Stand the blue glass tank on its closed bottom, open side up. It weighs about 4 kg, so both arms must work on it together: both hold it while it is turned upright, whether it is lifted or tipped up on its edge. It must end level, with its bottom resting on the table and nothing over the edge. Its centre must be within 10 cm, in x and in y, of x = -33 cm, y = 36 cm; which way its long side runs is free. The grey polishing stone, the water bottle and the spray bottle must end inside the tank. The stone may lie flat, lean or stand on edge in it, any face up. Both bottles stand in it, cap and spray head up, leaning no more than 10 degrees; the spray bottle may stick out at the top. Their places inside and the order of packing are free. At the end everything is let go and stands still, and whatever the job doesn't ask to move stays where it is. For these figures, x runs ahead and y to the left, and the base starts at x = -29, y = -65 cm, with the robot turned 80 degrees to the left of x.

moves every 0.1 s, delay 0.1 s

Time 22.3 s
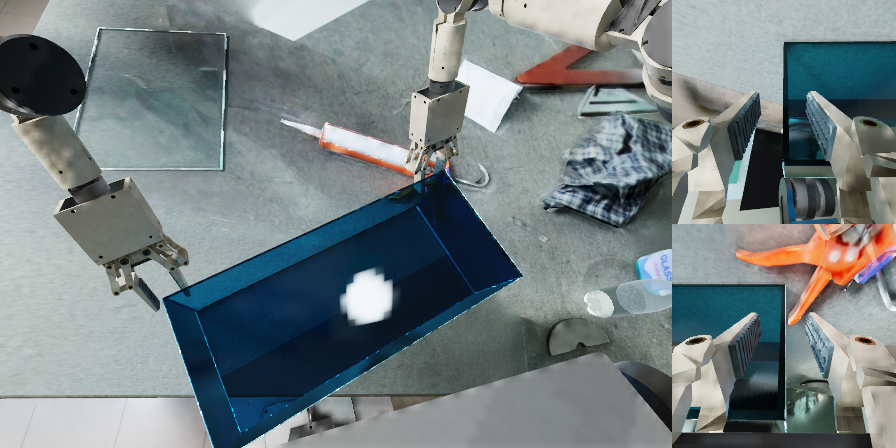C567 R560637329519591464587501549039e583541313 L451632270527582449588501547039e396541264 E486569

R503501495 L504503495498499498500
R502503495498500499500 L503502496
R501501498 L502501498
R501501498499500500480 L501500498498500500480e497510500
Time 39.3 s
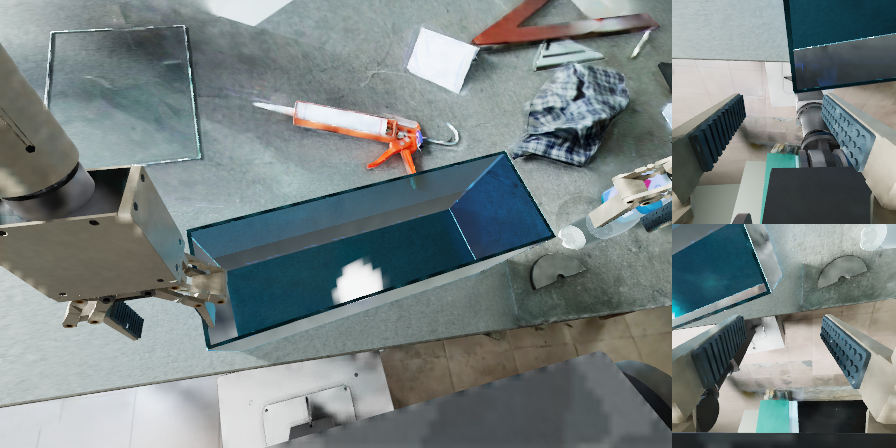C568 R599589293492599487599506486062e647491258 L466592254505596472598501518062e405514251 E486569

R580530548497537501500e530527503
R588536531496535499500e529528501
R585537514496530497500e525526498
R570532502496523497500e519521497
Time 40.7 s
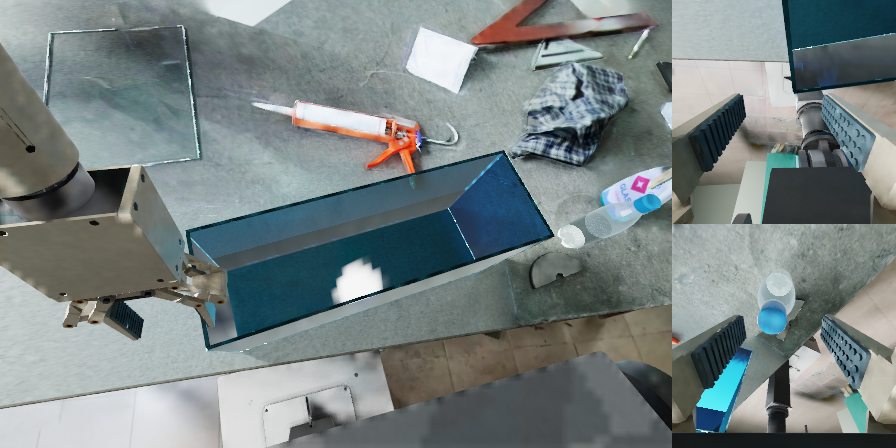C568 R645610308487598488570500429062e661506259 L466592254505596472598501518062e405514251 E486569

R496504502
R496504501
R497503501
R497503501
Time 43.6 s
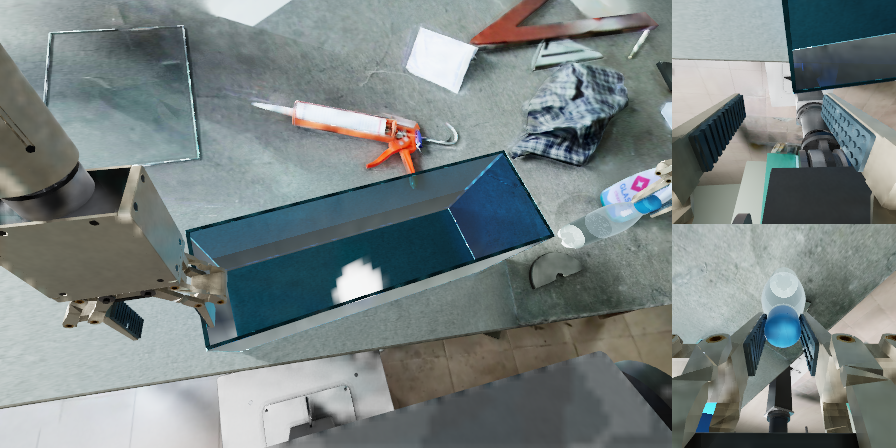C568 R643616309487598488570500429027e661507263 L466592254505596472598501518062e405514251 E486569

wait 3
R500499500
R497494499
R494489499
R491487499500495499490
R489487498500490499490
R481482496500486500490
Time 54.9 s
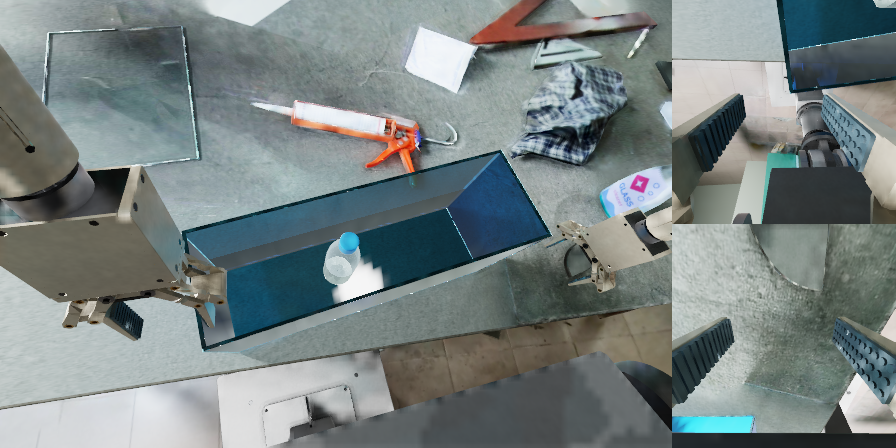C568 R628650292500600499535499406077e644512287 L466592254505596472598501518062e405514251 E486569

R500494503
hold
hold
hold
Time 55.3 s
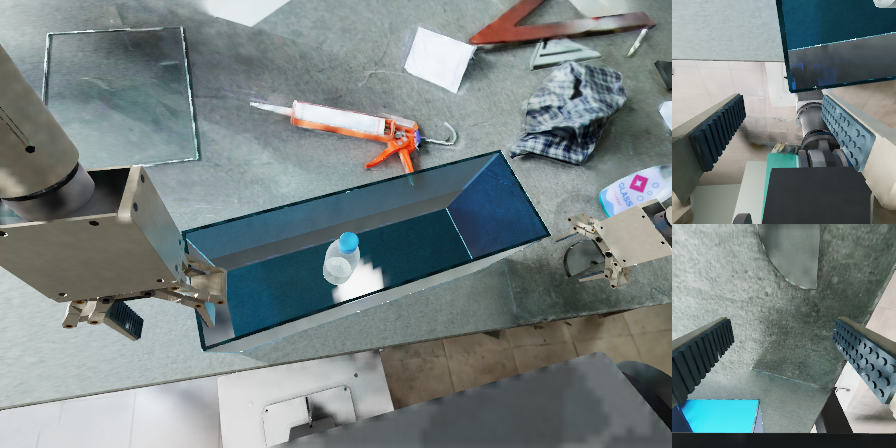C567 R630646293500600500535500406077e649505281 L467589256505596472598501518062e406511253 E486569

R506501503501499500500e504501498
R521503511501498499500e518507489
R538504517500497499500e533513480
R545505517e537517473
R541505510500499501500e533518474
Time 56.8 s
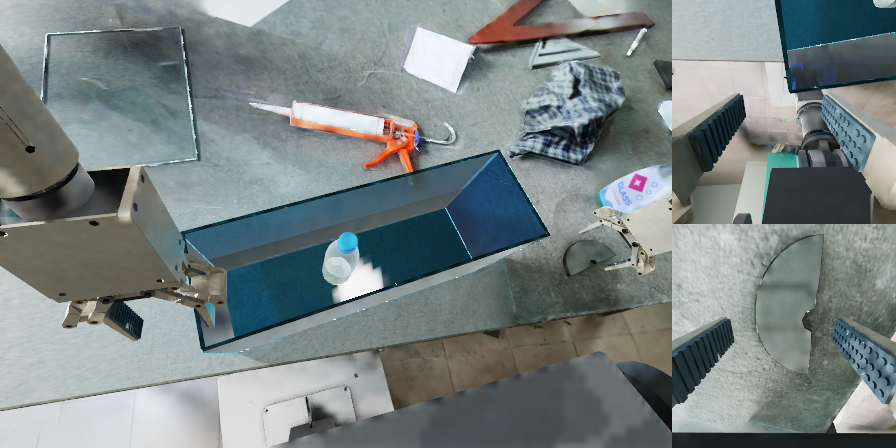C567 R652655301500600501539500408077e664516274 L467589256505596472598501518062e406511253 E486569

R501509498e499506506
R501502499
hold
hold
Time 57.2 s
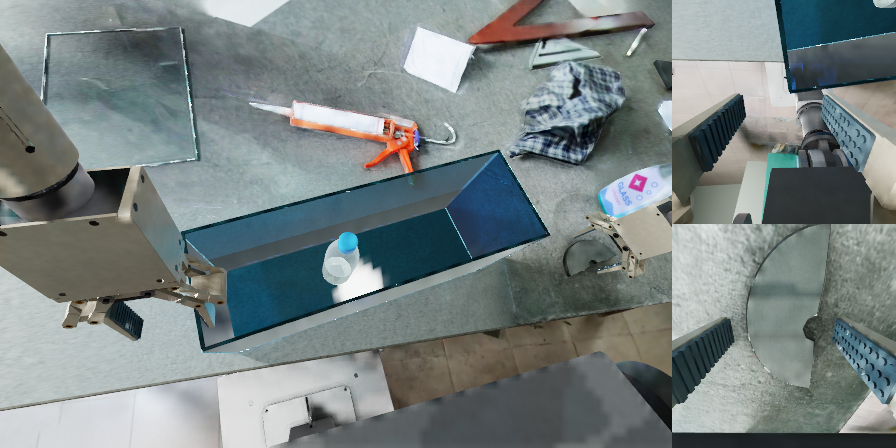C567 R652657301500600500539500408077e664518277 L467589256505596472598501518062e406511253 E486569

hold
R500500500500500500470
R500500500500500500470
R500500500500500500479
R500500500500500500489
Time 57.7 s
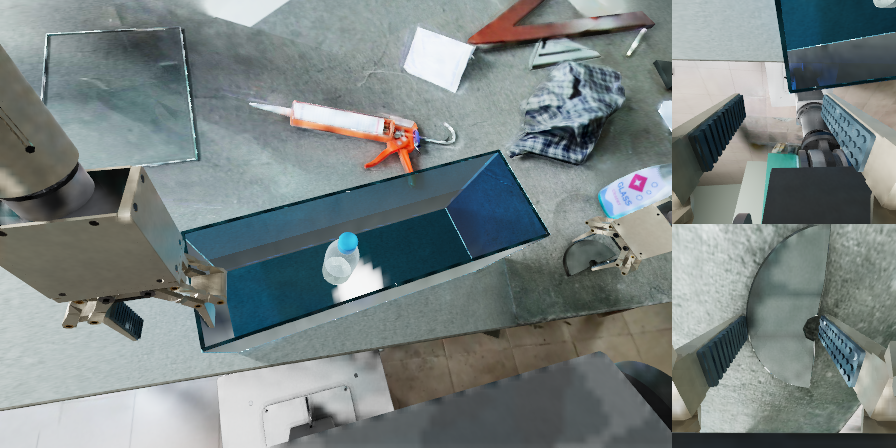C567 R652657301500600500539500408059e664518277 L467589256505596472598501518062e406511253 E486569

R500500500500500500489
R500500500500500500489
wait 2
R500499500
hold
R499493500
R499488500
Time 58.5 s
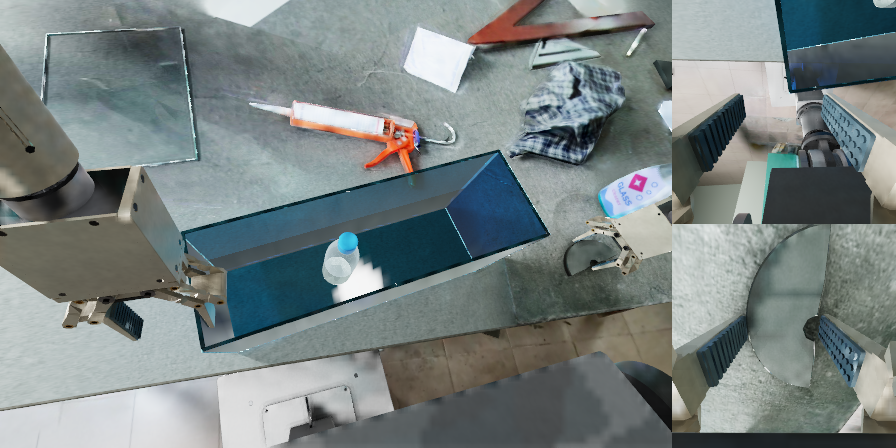C567 R652655300500600500539500408059e664516275 L467589256505596472598501518062e406511253 E486569

R500477500
R500466499
R500458499
R500452498
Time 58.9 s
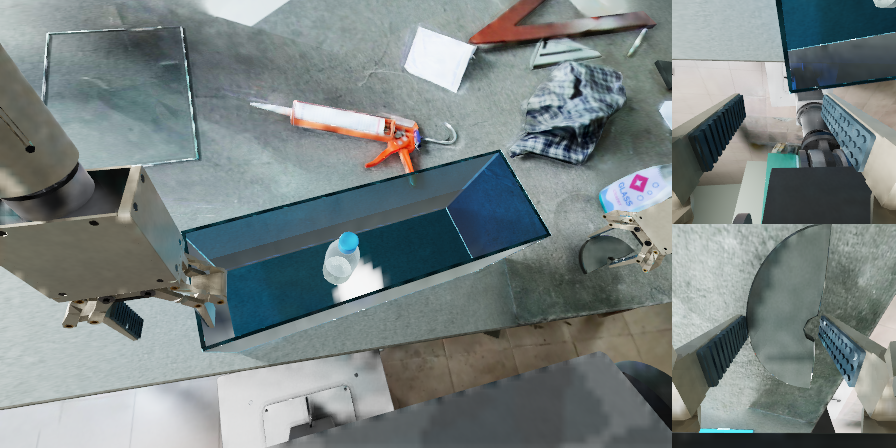C567 R652642299500600499539499408059e664509264 L467589256505596472598501518062e406511253 E486569

R500451498
R500451496
R501473499
R501495502
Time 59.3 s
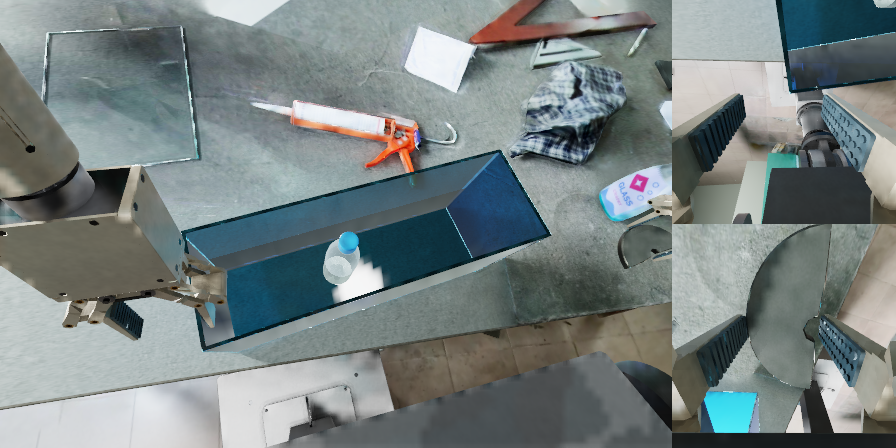C567 R652624297500600500538500408059e664502251 L468589256504596472598501517062e406511253 E486569

hold
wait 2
R499496504e497497502
R496485514502498498490e489489505
R491472527505496495490e479480508
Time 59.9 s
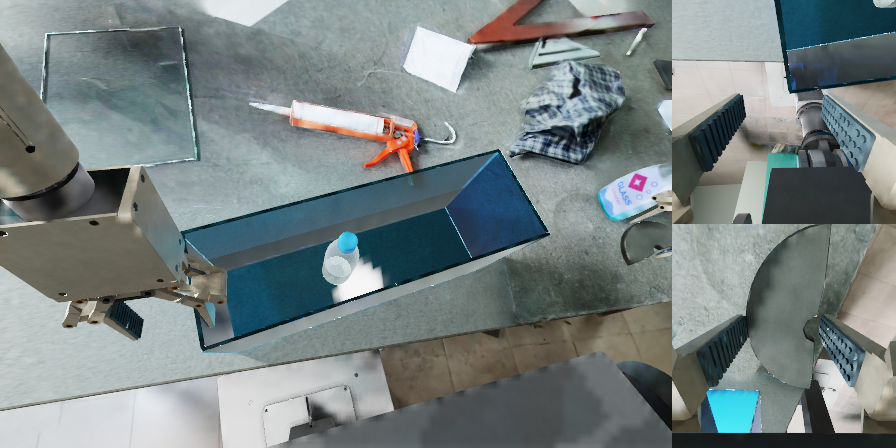C567 R651621300501600501540501408059e660498252 L467589256504596472598501517062e406511253 E486569

R481461538506493494490e469473512
R466455543506490494490e459470517
R447454544506487494490e450470519
R426458540505483495490e442472522
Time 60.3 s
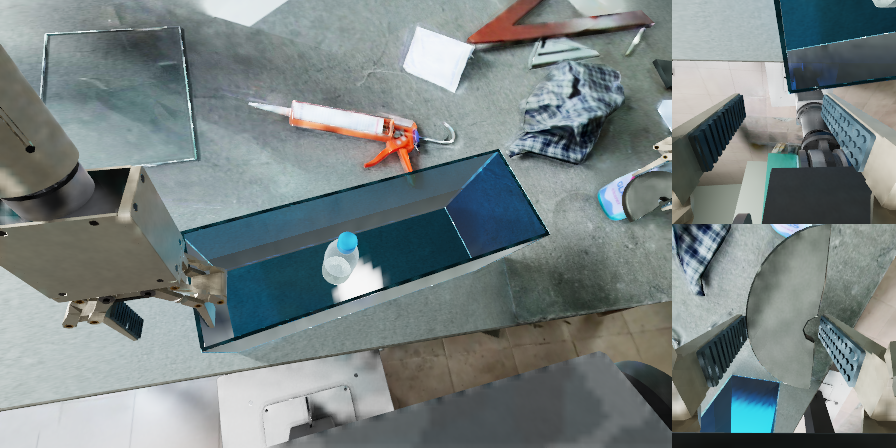C567 R635602318509599512553505415059e644488258 L467589256505596472598500517062e406511253 E486569

R407468529503481496490e437478522
R393480513501478498490e434485522
R386492495497477500490e433491519
R386502475494477500490e435498517
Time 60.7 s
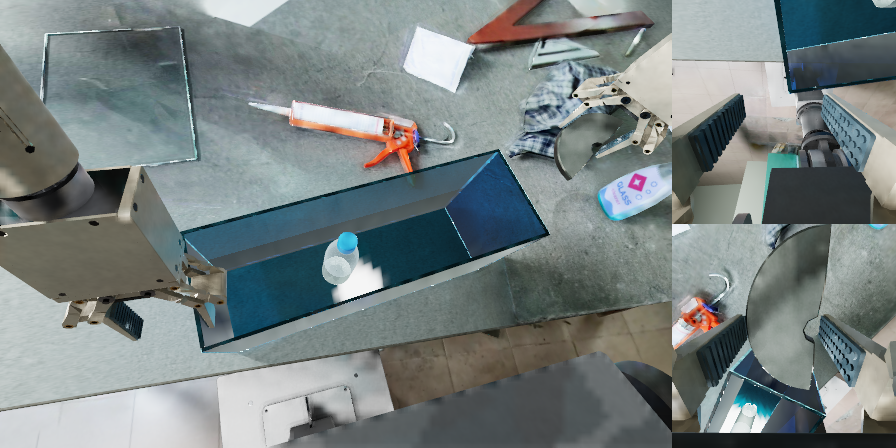C567 R589592324507599515577505437059e617480267 L467589256505596472598500518062e406511253 E486569

R394510460493478501490e441503513
R408514450491480502490e449506509
R426514448491484502490e459508507
R449510457493488502490e471507504
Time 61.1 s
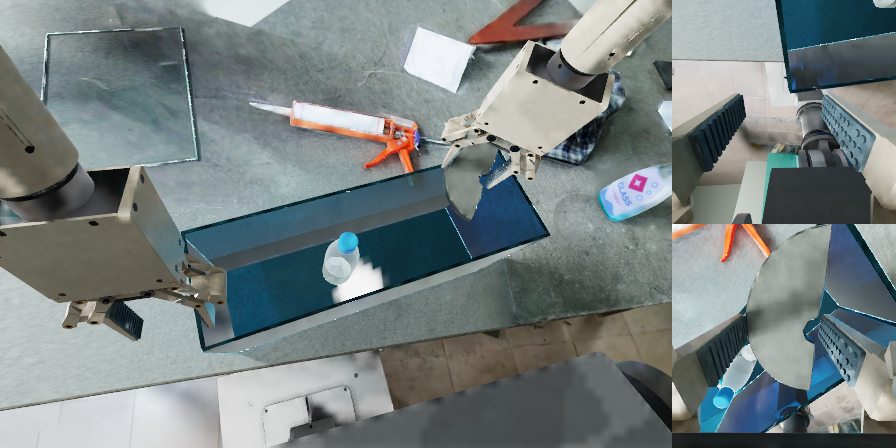C567 R548597304501600504593501462059e595481271 L467589256505596472598500518062e406511253 E486569

R473506473495493501490e484504501
R491502491498498500490e494502500
R498500499
hold
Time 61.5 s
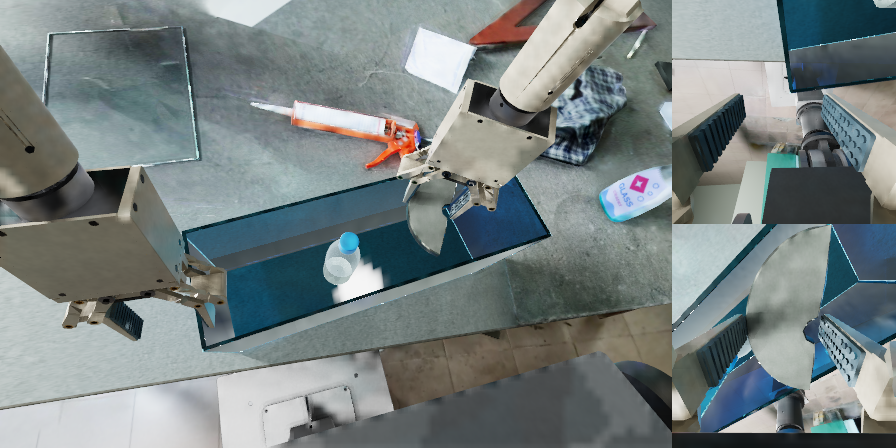C567 R541598297500600500595500468059e588483272 L467589256505596472598500518062e406511253 E486569

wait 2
R501504498
R501508497
R501511498
R501513500
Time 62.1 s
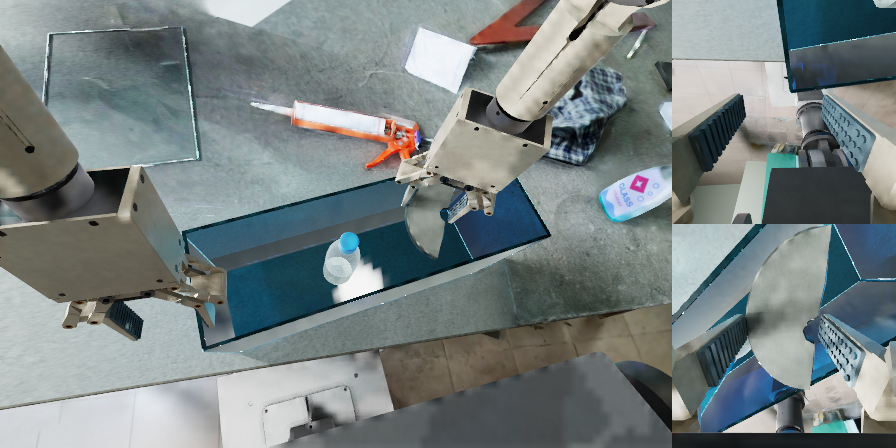C567 R541601297500600500595500468059e588483273 L467589256505596472598500518062e406511253 E486569

R501514500
R501514499
R501514499
R500513500
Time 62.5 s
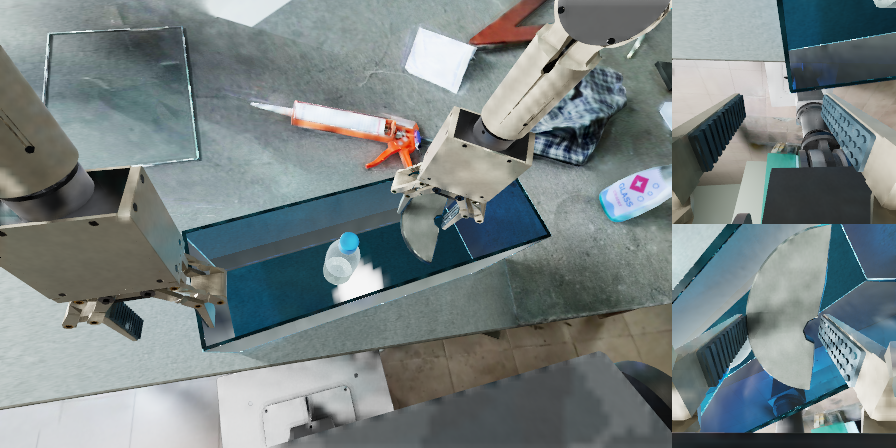C567 R541607297500600500595500468059e586485275 L467589256505596472598500518062e406511253 E486569

R500513500
R501509499
R501509499
R501512500
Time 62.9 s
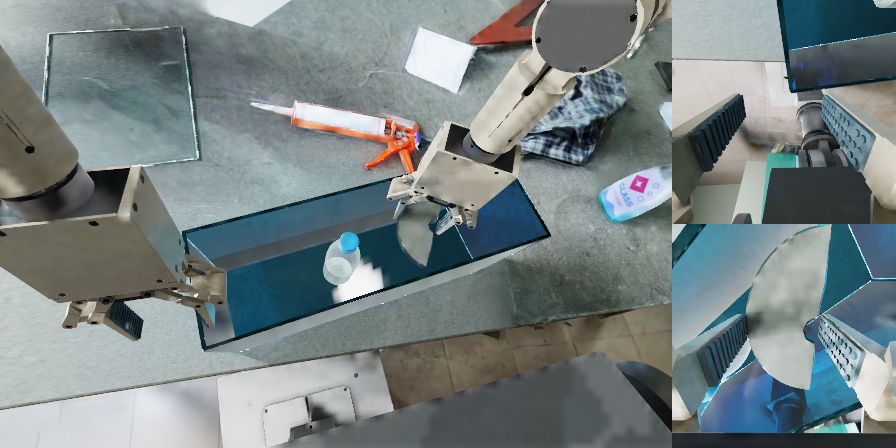C567 R541612297500600500595500468059e584488278 L467589256505596472598500518062e406511253 E486569

R501513500
R500514500
R501514499
R501514499
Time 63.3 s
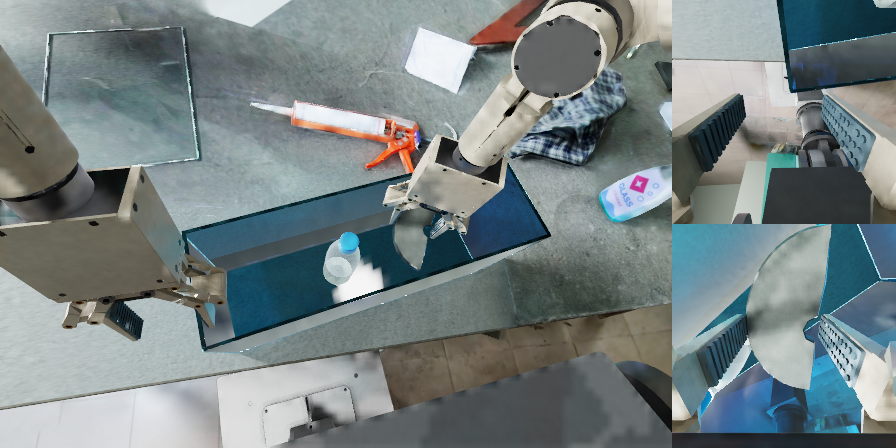C567 R541618297500600500595500468059e582490280 L467589256505596472598500518062e406511253 E486569

R501514500
R501508500
R500508499
R500512500
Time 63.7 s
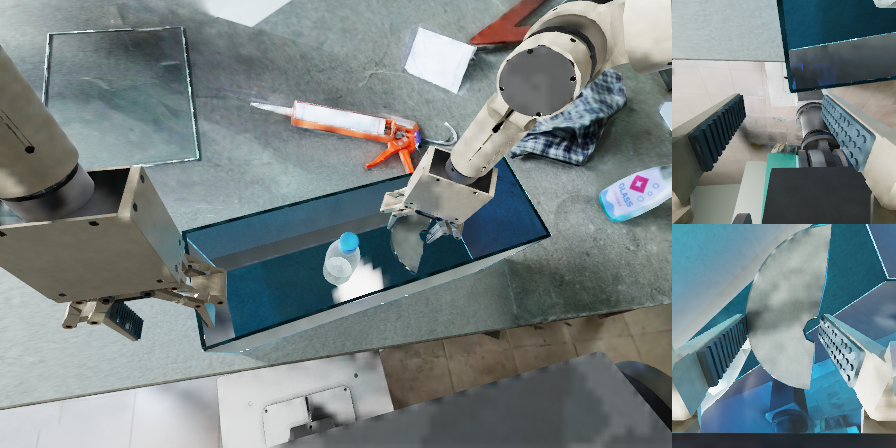C567 R541623297500600500595500468059e580493283 L467589256505596472598500518062e406511253 E486569

R501514500
R501514499
R501513499
R501513500
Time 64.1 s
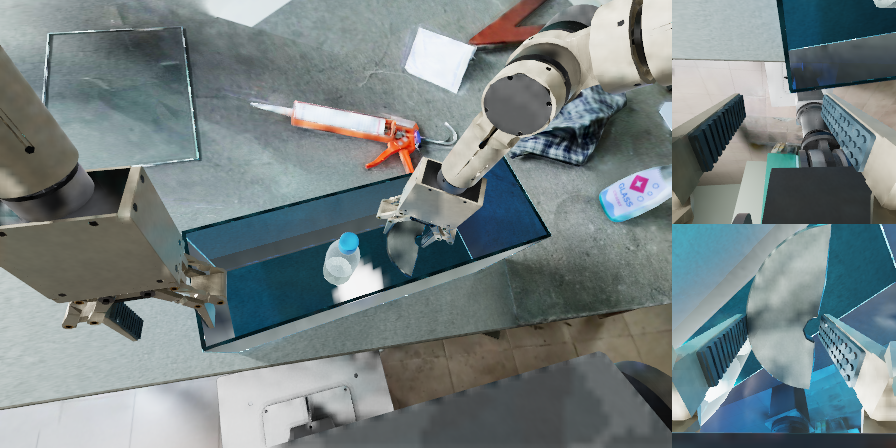C567 R541629297500600500595500468059e577496285 L467589256505596472598500518062e406511253 E486569

R501514500
R500509500
R500509499
R501512500
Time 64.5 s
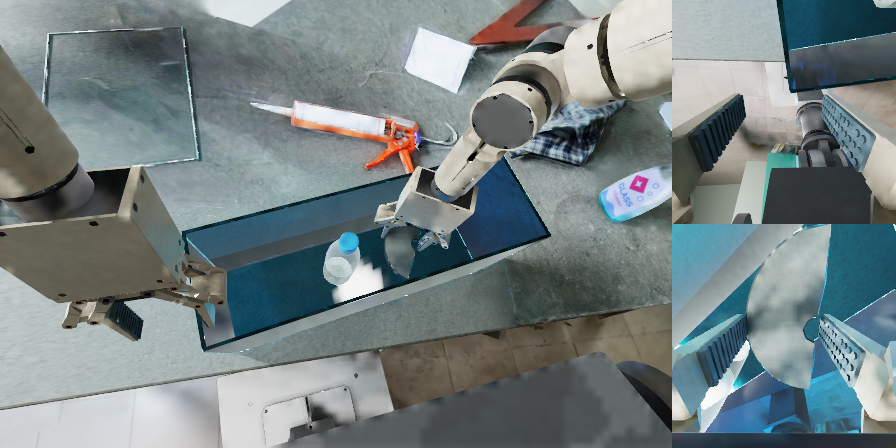C567 R541634297500600500595500468059e575500287 L467589256505596472598500518062e406511253 E486569

R501513500
R500514500
R501514499
R501513499
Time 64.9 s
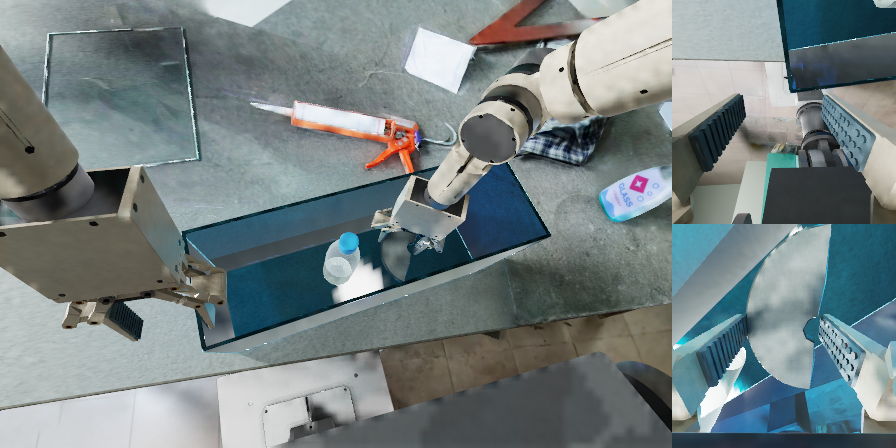C567 R541640297500600500595500468059e573504289 L467589256505596472598500518062e406511253 E486569

R500513500
R500509500
R501509500
R501512500
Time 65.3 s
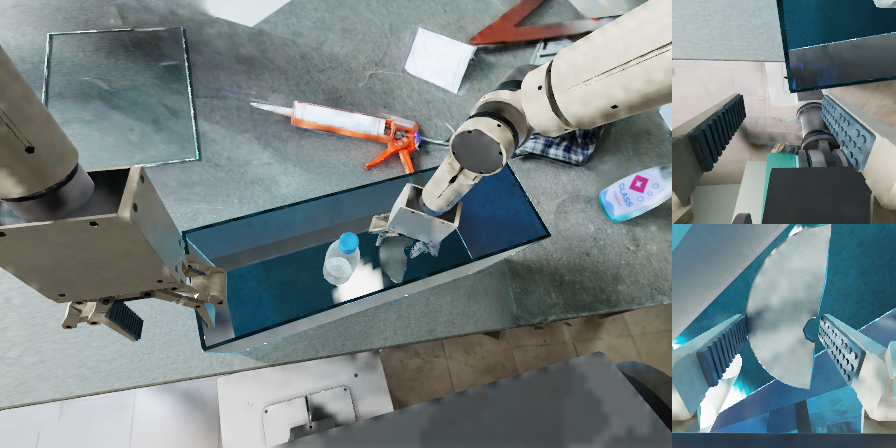C567 R541644297500600500595500468059e571508291 L467589256505596472598500518062e406511253 E486569

R501513499
R500514500
R500514500
R501513499
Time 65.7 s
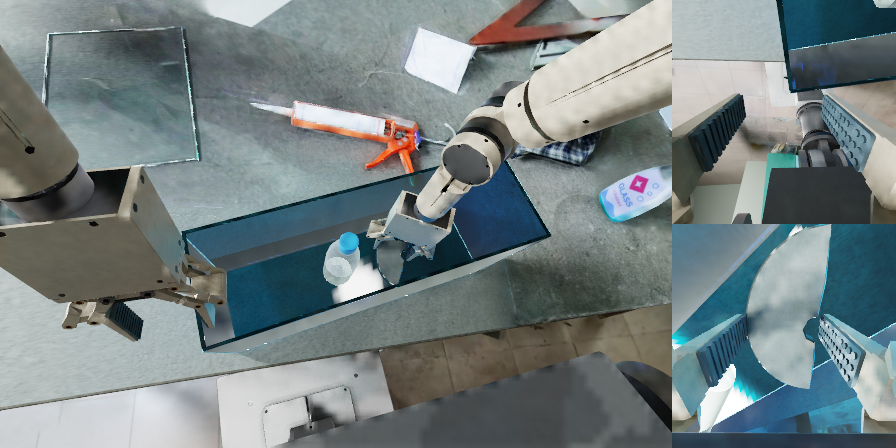C567 R541650297500600500595500468059e569512293 L467589255505596472598500518062e406511253 E486569

R501513500
R501509500
R500506499
R500506500
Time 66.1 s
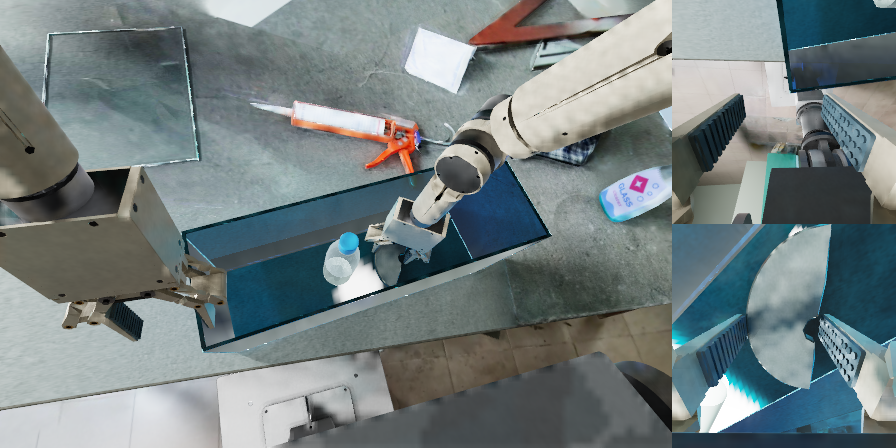C567 R541655297500600500595500468059e568515295 L467589255505596472598500518062e406511253 E486569

R501504500500500500514
R500501500500500500510
R500500500500500500506
hold
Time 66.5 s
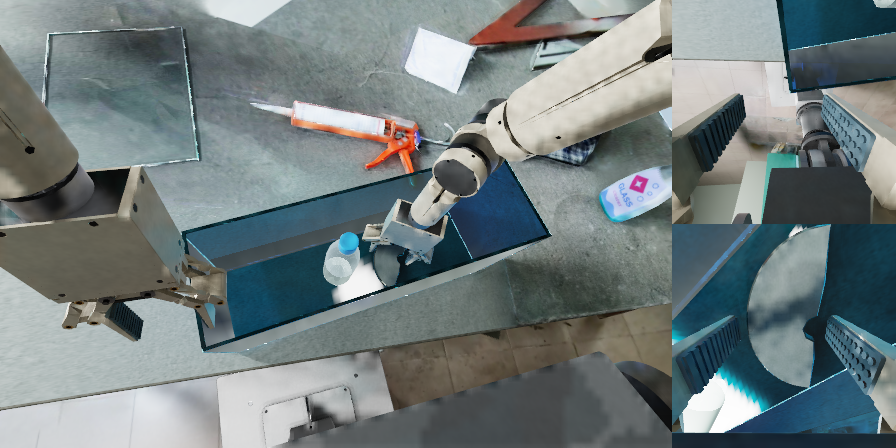C567 R541655297500600500595500468069e568514294 L467589255505596472598500518062e406511253 E486569

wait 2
R500477500
R500455500
R499449502
R499448502
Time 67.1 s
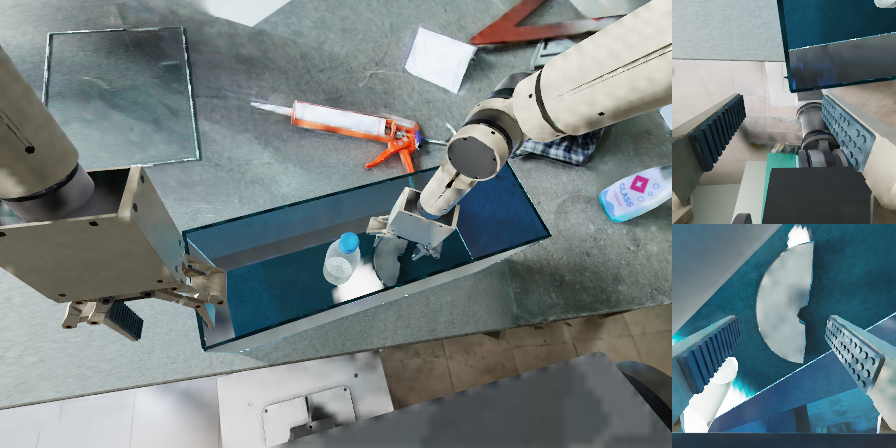C567 R542640296500600499595500468068e573505289 L467589255505596472598500518062e406511253 E486569

R499448502
R499448502
R499449502
R499449502
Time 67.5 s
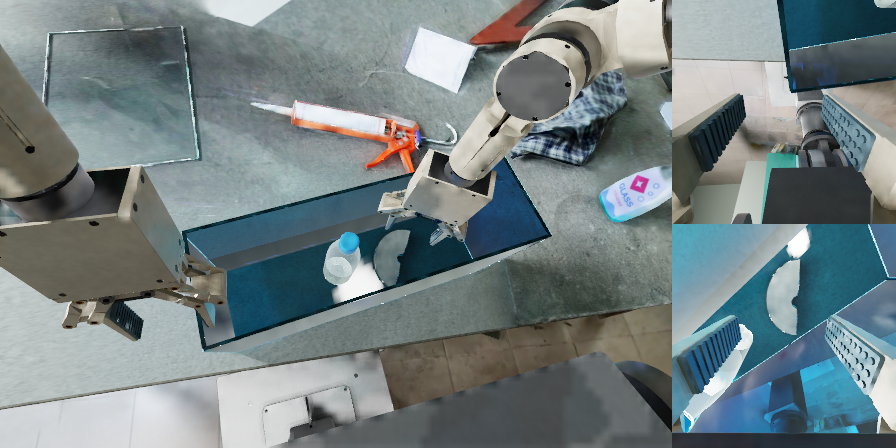C567 R542617296500600499595499468068e583490280 L467589255505596472598500518062e406511253 E486569

R508452507
R516456513
R509476508
R500495503
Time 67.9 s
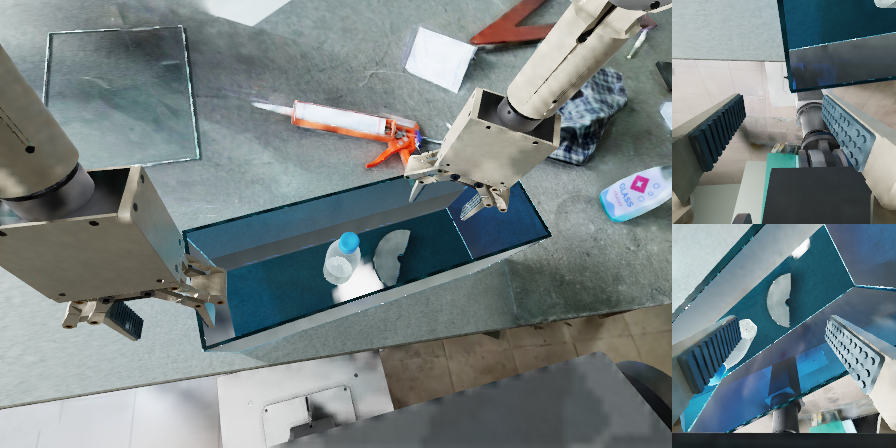C567 R546601299500600500595500467068e591483274 L468589256505596472598500517062e406511253 E486569

hold
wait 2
R506496508502500500500e504498498
R523486529506500499500e516494493
R547473554512501499500e531490488
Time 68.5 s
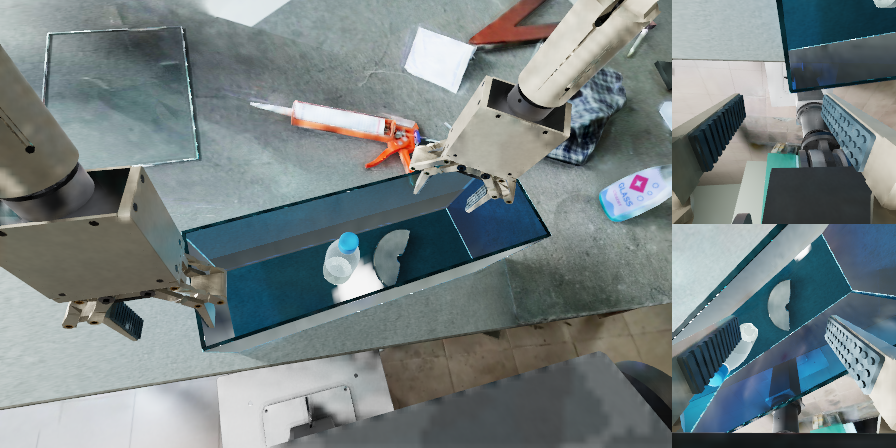C567 R550598306501600504595501468068e597481272 L467589255505596472598500518062e406511253 E486569

R572460569516502498500e546487480
R596451570517503497500e556489474
R617449560516504496500e566494467
R633454541514504495500e571502462
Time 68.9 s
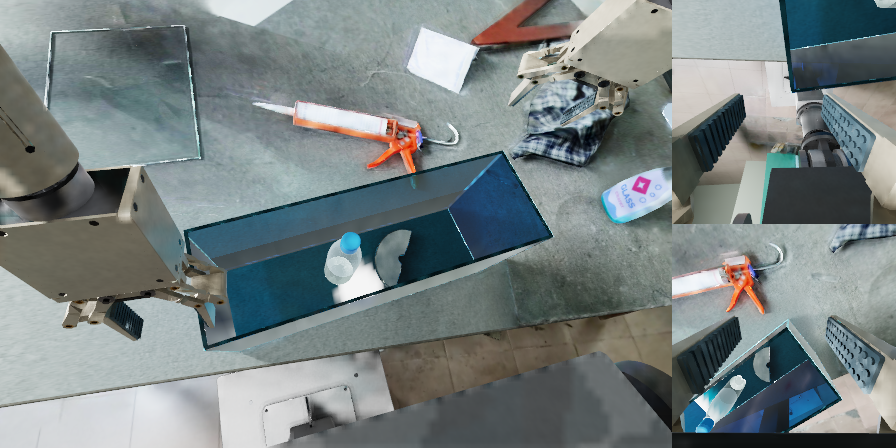C567 R592578335507596529594504466068e619479261 L467589255505596472598500518062e406511253 E486569

R639468519510504496500e574513459
R634488498506504497500e572523460
R621509483502502497500e566532463
R600528473498500499500e558539469
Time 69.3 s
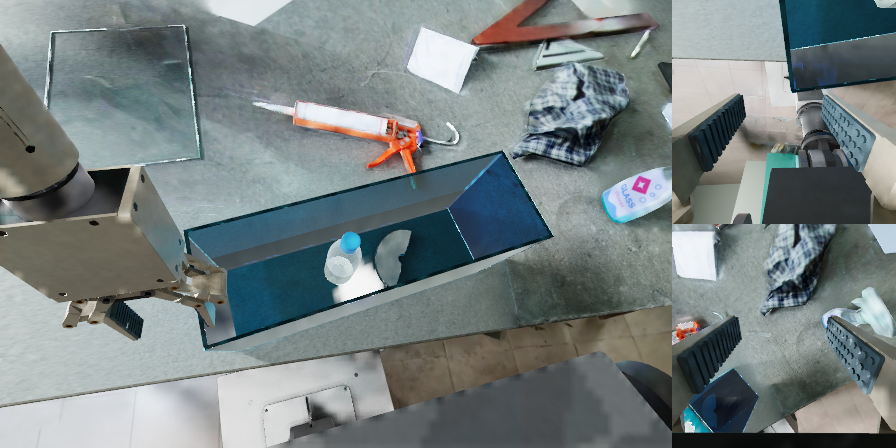C567 R652572336515592537593500463068e649487245 L467589256504596472598501517062e406511253 E486569

R576539471496498501500e548541475
R552541475496496502500e537538482
R532535481497496502500e525530488
R516522490498498501500e513518494
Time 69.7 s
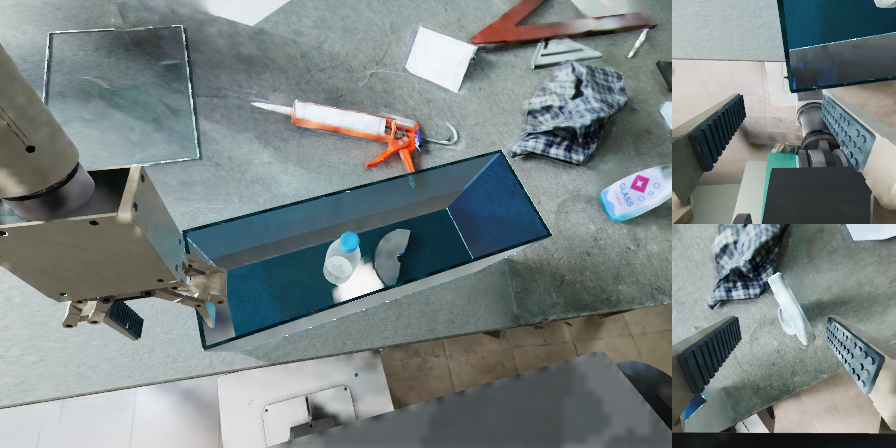C567 R677588325511594533595500467068e666501237 L467589256504596472598501517062e406511253 E486569

R505508497e505506498
hold
hold
hold
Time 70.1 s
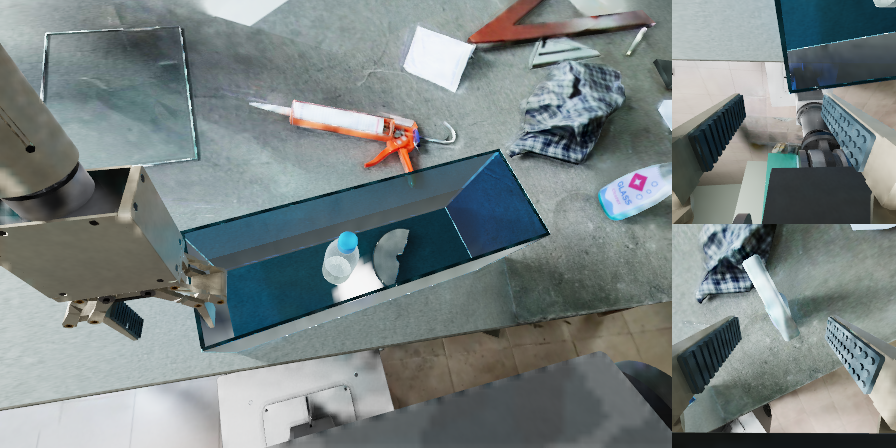C567 R678590325511594532595500468068e668504237 L467589256505596472598501517062e406511253 E486569

hold
R500499501499498500500e500500502
R500497505497493498500e500499510
R499496510495487497500e500499520
R497497513493484498500e500500527
R497499513491483499500e500502532
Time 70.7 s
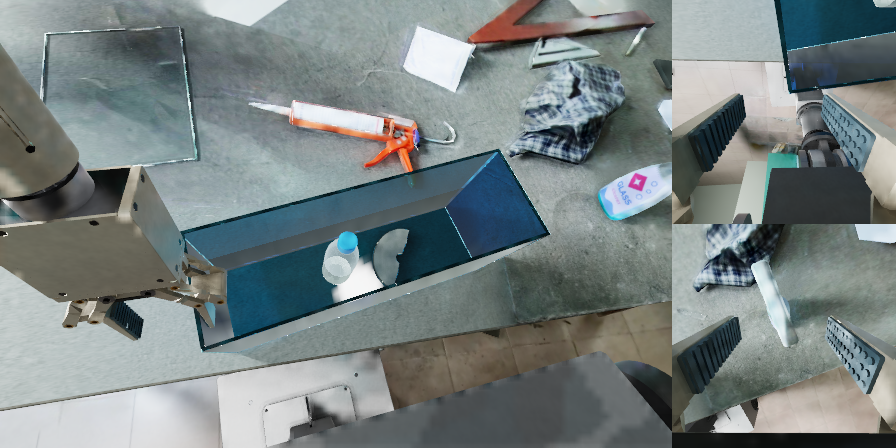C567 R678589328509596527599495486068e668505244 L467589256505596472598501517062e406511253 E486569

R498502511491482501500e500505532
R499504508492483503500e500507529
R500505504493487503500e501508524
R501506503495490503500e501508518
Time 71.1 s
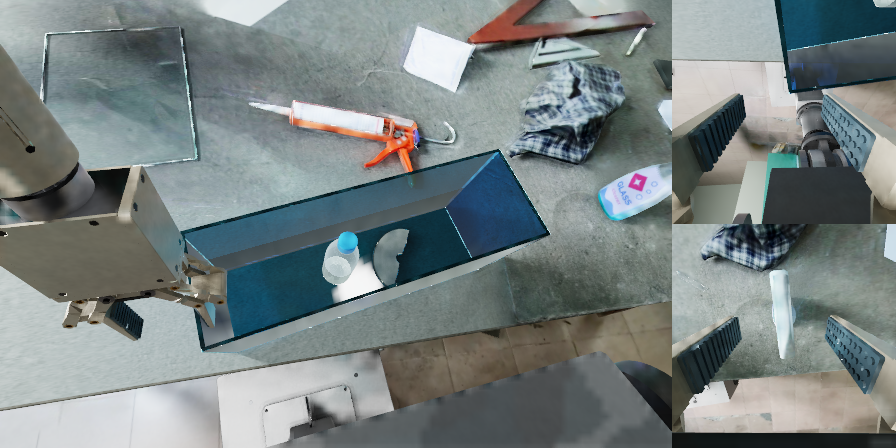C567 R677590332501599515599498512068e668507255 L467589256505596472598501518062e406511253 E486569

R501504501497494502500e501505511
Re500502504
hold
hold
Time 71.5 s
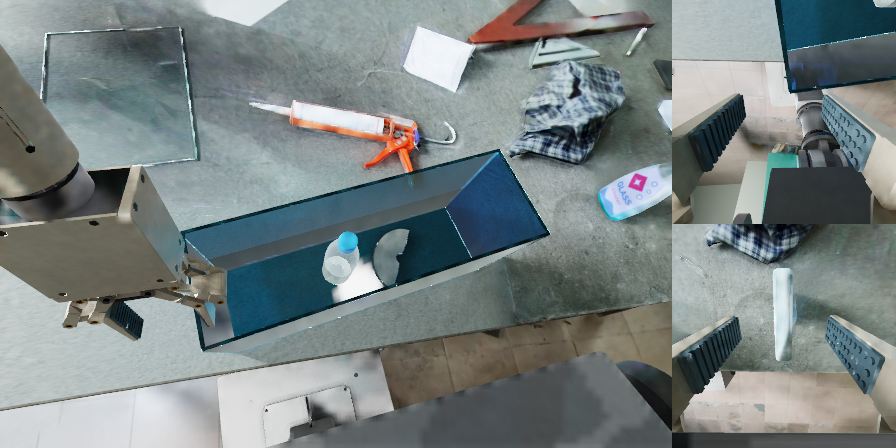C567 R678591332498599512599500517068e668509259 L467589256505596472598500518062e406511253 E486569

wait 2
R500504501500500500493
R500507501500500500493
R500507501500500501495
R500507501
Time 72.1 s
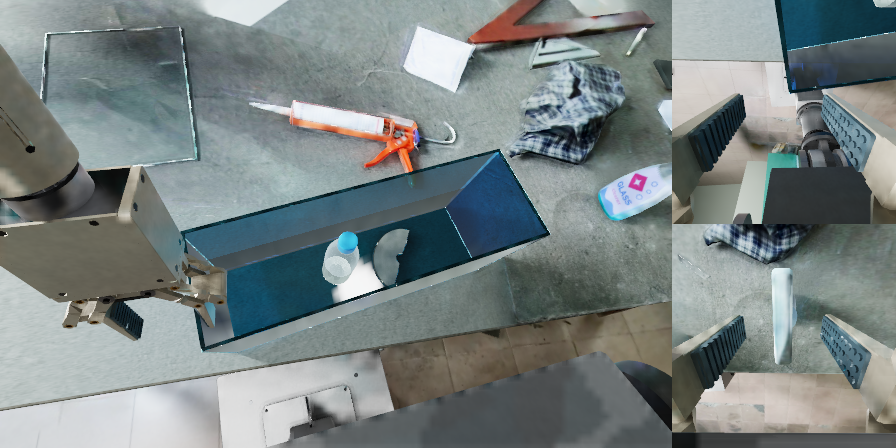C567 R678593332498599513599500517061e669509259 L467589256505596472598500518062e406511253 E486569

R500506500
R499505500
R499504501500499500500
R500504500500499500477
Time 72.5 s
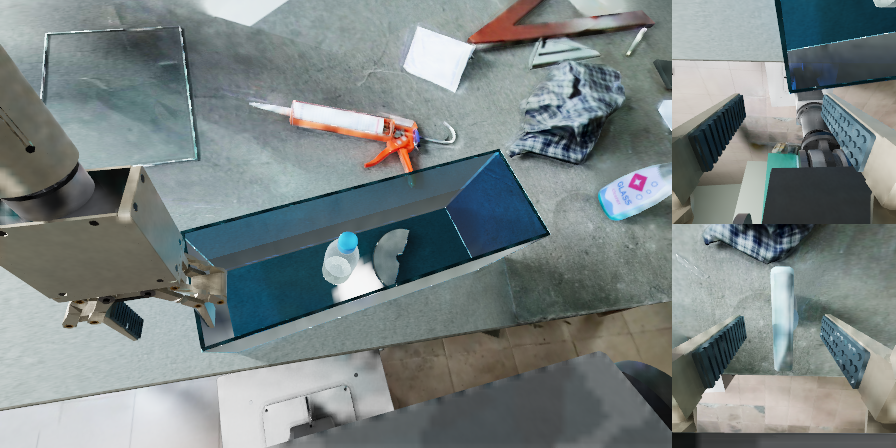C567 R678595333497599513598500517061e669510260 L467589256505596472598500518062e406511253 E486569

R500504500500500500477
R500504500500500500486
R500504500
R500503500
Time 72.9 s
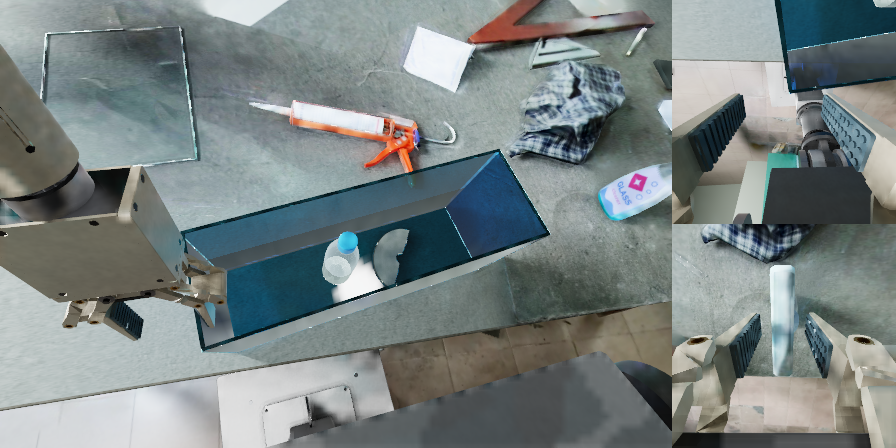C567 R678597333497599513598500518038e669510260 L467589256505596472598500518062e406511253 E486569

R500503500
R500503500
R500502500
R500502500
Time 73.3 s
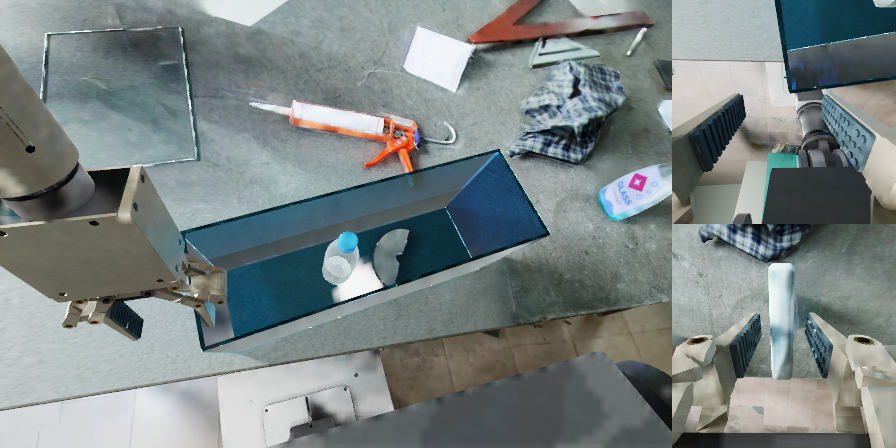C567 R678598333497599513598500518038e670511260 L467589256505596472598500518062e406511253 E486569

R499502500
R499502499
R500503499
R500503500
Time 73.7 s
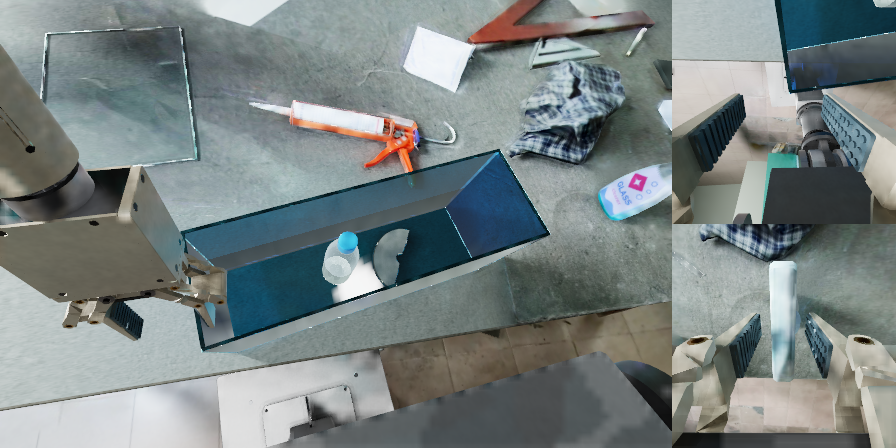C567 R677599333497599513598500518038e670511260 L467589256505596472598500518062e406511253 E486569

R500502500
R500502500
R500502500
hold
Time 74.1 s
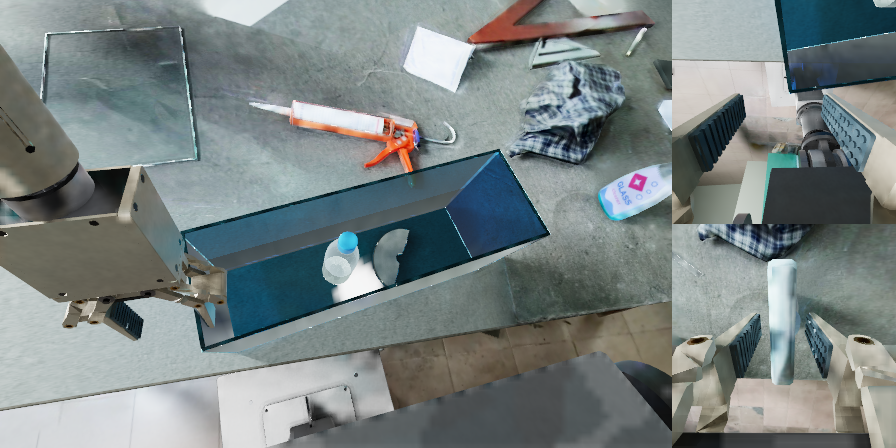C567 R678600333497599513598500518038e670511260 L467589256505596472598500518062e406511253 E486569

hold
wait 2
R500500500500500500462
R500500500500500500462
R500500500500500500475
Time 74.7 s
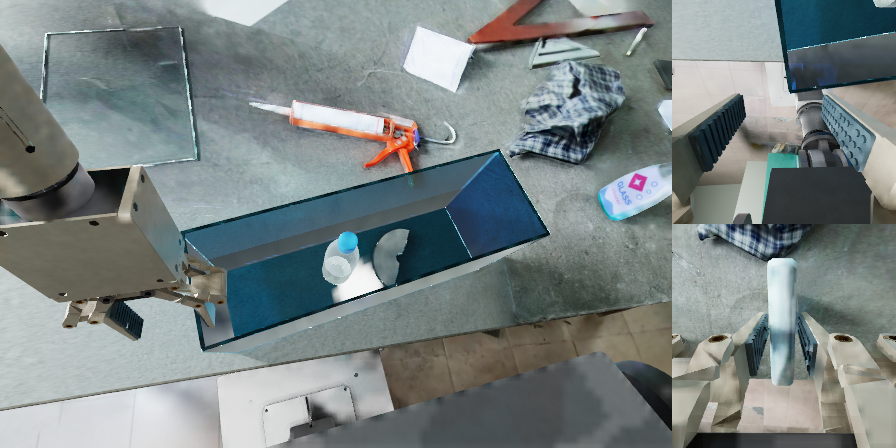C567 R678600333497599513598500518015e670511260 L467589256505596472598500518062e406511253 E486569

R500500500500500500487
R500500500500500500487
R500500500500500500487
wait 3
R500499500
R496494499
R493489498
R485482496500503500490
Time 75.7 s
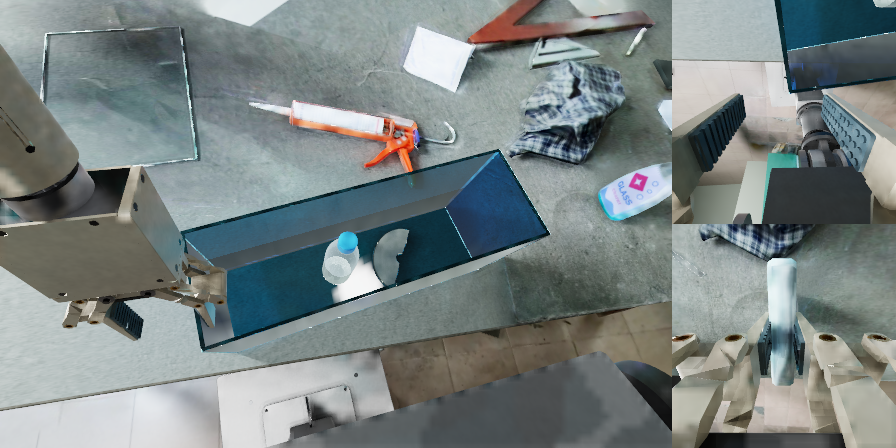C567 R676598332497599513598501518015e669510258 L467589256505596472598501518062e406511253 E486569

R477477494500506500490
R469472492501506500490
R463467490501507500490
R461467490500506500490
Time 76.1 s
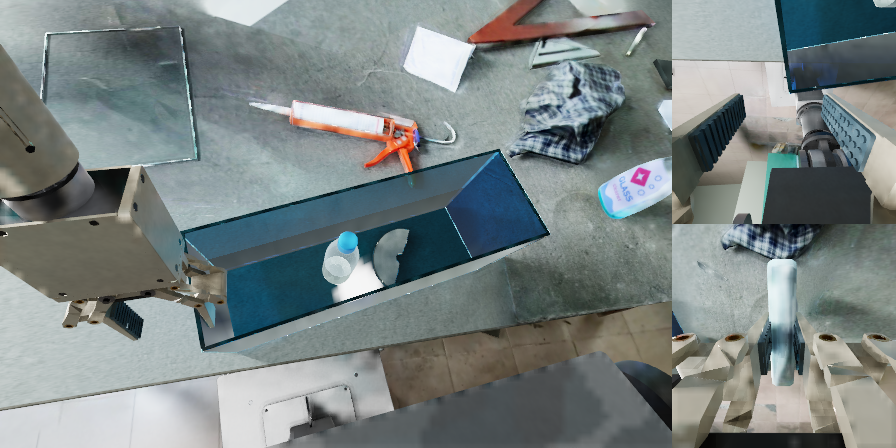C567 R663586328498599513600501507015e667504254 L467589256505596472598501518062e406511253 E486569

R461468490500505499490
R460469489501504499490
R459469489501504500490
R459470489500504500490
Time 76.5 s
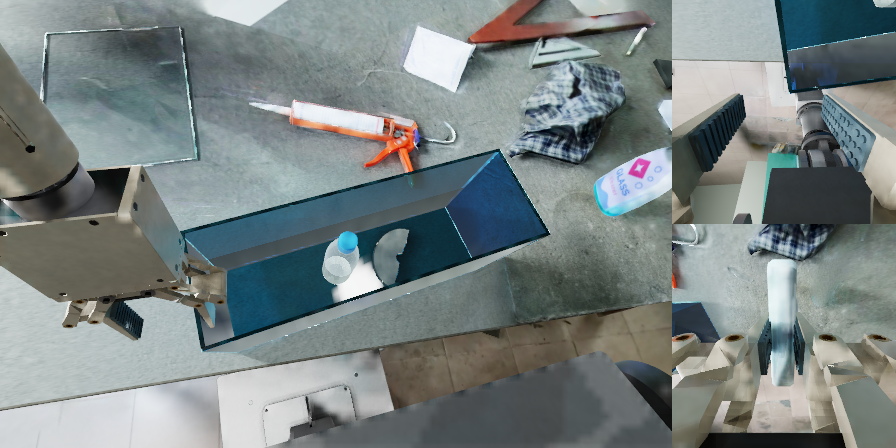C567 R645572323500599513600501499015e660496251 L467589256505596472598501518062e406511253 E486569

R460470488500504500490
R460470488501503500490
R459471489501503499490
R459471489500503499490
